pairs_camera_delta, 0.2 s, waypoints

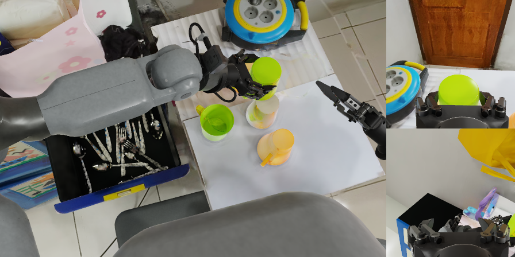R 258 -83 727, -80 -59 -13, 2 -23 97, 88. L 177 -132 893, 75 -13 65, 38 88 -27, 76. Camera 982, 0 -28 -96

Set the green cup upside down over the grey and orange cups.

R: position x=-1 y=+0 z=+1 rotation rx=-0.8 ry=+0.4 rz=+0.0 grip=+1 | L: position x=+1 y=+0 z=+0 rotation rx=+0.0 ry=+0.0 rz=+0.2 grip=+13
